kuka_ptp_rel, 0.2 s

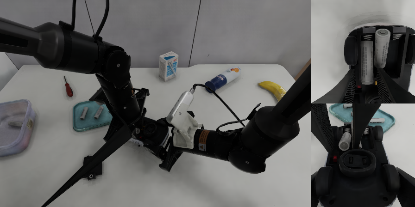R joints 39 113 -22 -18 -59 -8, 243 -24 68, 45 75 -49, 87 -48 8, 80. L joints -44 110 -69 -5 47 -102, 253 32 76, 0 -15 -99, 88 -48 7, 26. Camera 3 -15 465, 66 -2 -75, -2 -100 1

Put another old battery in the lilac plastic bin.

R: GRIP(38.5)
L: PTP_REL {A1 -0.04, A2 -0.21, A3 0.38, A4 0.07, A5 -0.36, A6 0.30}
L: GRIP(0.0)
